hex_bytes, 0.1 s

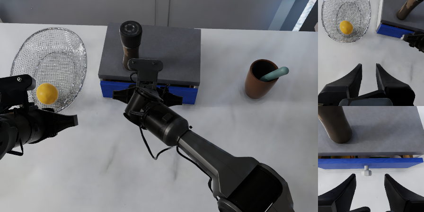R -3 736 444, 8 79 61, 99 -2 -10, 49. L -210 614 303, 12 83 54, 98 -17 5, 25. Camera 861, 2 87 48, 100 -3 0

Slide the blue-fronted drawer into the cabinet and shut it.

7FF7FC800800800800806800800800800800800BCA
